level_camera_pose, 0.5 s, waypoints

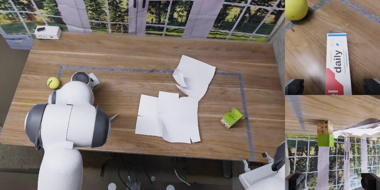R 484 988 179, -32 0 95, -95 0 -32, 77. L -319 1088 543, -23 94 25, 77 2 64, 78. Camera 1128, 0 90 44, 100 0 0
R621747295468500595405500468077 L420772386477594525577502564078

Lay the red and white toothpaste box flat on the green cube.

R621747295468500595405500468078 L420776388478594526577501563078
